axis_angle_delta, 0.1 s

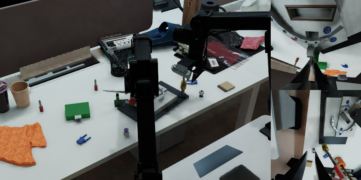R 296 -112 135, -1 10 -100, 98 22 1, 19. L 452 88 67, 26 25 -93, -87 48 -12, 8. Camera -506 682 918, 67 -44 -60, -56 -83 0

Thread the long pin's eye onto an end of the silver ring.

right position: 0.0 0.0 0.0; gripper: 2.0
left position: -0.1 0.2 0.2; rotation: 0.90 0.44 -0.03 0.5; gripper: 0.0
